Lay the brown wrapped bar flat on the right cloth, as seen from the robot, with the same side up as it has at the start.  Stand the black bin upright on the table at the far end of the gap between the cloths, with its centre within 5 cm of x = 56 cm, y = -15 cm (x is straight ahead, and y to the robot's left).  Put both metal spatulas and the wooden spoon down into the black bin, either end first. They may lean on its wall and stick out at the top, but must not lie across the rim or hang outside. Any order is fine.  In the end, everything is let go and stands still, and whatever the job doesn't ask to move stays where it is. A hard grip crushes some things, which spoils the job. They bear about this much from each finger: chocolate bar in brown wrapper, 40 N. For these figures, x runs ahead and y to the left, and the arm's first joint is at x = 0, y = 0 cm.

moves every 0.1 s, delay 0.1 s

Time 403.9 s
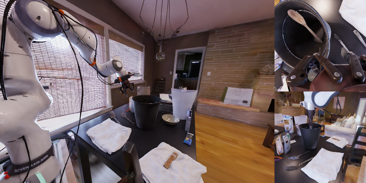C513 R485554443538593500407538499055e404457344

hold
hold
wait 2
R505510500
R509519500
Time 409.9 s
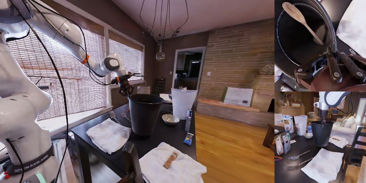C513 R486554412534594495406534500012e385454334

R496505465505497495490
R498507475505497495490
R500512487505497495490
R502513497505497495490
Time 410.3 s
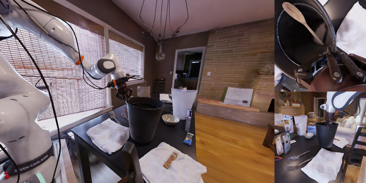C513 R483558400534594495406534500012e378455329

R504512503505497495490
R506506505504497495490
R509504507504497495490
R510503509504498494490
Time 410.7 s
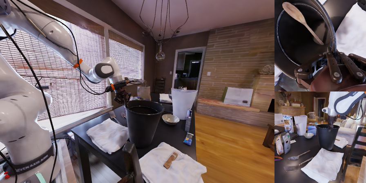C513 R481564397534594497406534500012e377455329

R511503509504498495490
R511505508503498495490
R511507508503499496490
R510510508503499496490
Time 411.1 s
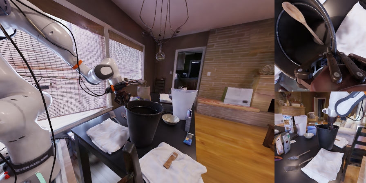C513 R482565398535594498406535499012e377455329

R510511508503500496490
R509510507503500497490
R509508506503500497490
R509506506503500498490
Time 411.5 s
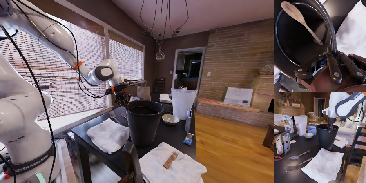C513 R482566398536593498407536498012e378455329

R509506506503500498490
R509505506502500498490
R509505506502500498490
R508505505502500498490
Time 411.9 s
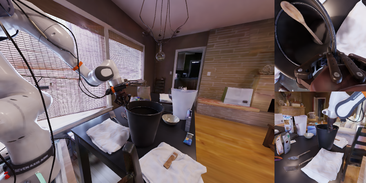C513 R482567398537593499407537498012e378455330

R506503504
R504502504
R503502504
R502502503
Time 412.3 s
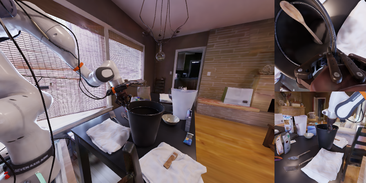C513 R484567399538593499407538499012e379455331

R501502502
R500502502
R500502501
R499502501
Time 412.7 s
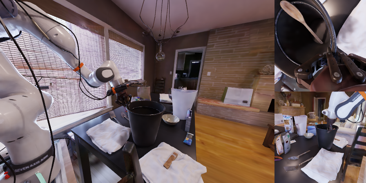C513 R484567399538592500408538499012e379455331

R499502501
R499502501
R499502501
R499502501
R499502501
R499502501
R499502501
R499502500500500501528
R499502500500500501528
R499502500500500501528
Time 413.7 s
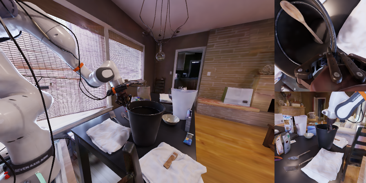C513 R484568399538592500408538499017e380455331

R500498501500500500518
R501493500501500499509
R501491500
R501491500
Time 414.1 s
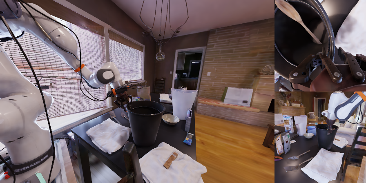C513 R484570400537593500407537499040e381455332

R501492499
R500494498
R499496498
R498499498
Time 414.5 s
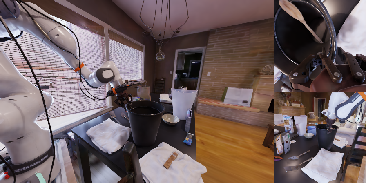C513 R485568400538592501408538499040e380455331

R498501498
R497502499
R497502499
R497502499
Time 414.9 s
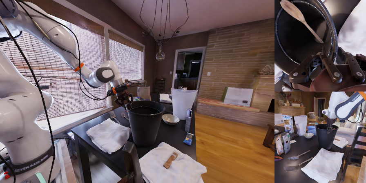C513 R485567400539592501408539500040e380455331

R497502499
R497502499
R498501499
hold
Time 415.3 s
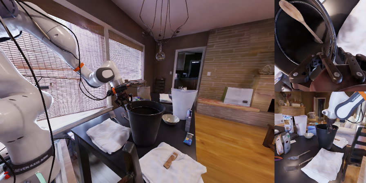C513 R484568400538592501408538500040e380455331

hold
hold
hold
hold
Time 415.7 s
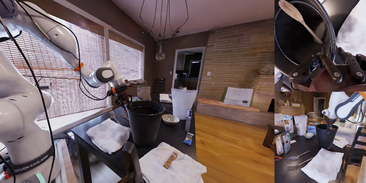C513 R484568399538593501407538499040e380455331

hold
R495487500
R489474500
R477465510496498499500
R468460520493496499500
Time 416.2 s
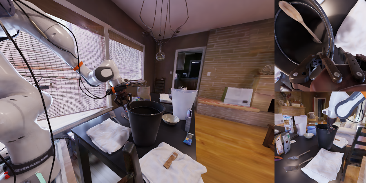C513 R482565399537593500407537499040e378455330

R468477530491494499500
R472496536490494500500
R479514538489494501500
R490517529491497501500
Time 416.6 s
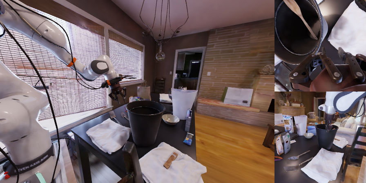C513 R471559406537593495408537488040e372456327

R494521532491497501500
R494523535491497501500
R492526541490496501500
R495521535492498500500
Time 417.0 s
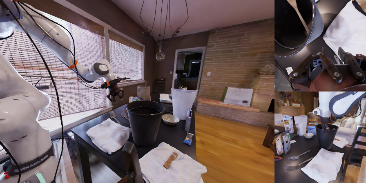C513 R465564413537592488408534478040e378455332

R495521537492498500500
R495522539492497500500
R492525544491496501500
R496521538494498501500
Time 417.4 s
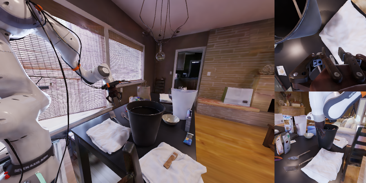C513 R460570421538591480410531469040e388455339

R494523540494498501500
R493525542493497501500
R489528546492496501500
R491524541494498501500
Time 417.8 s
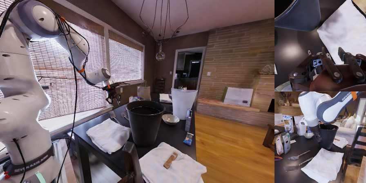C513 R457576428538589474412526461040e400457346

R490526543494498501500
R491528543493498501500
R488531547492496501500
R492527540495498501500
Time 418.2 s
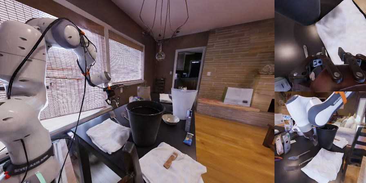C513 R451582436539586467414521453040e412462355

R493530540495498500500
R494532540494498500500
R492535544492497499500
R495530538495499499500
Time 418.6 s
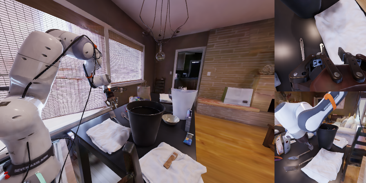C513 R446588444539584462417515446040e419470366

R494534538494498500500
R495536538493498500500
R495538539492497500500
R497533534494497500500
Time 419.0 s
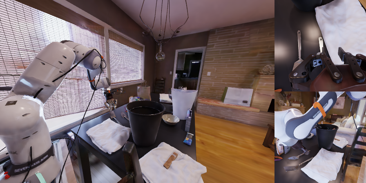C513 R442596451541580457420509441040e422480377

R499533531494497500500
R502529527495497500500
R504527525496498499500
R504524523496498499500
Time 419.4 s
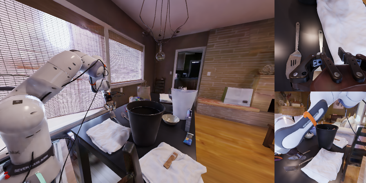C513 R438603457542578453422503437040e422490387

R505522520497499499500
R505520518498499499500
R506518516
R507517515499499499500
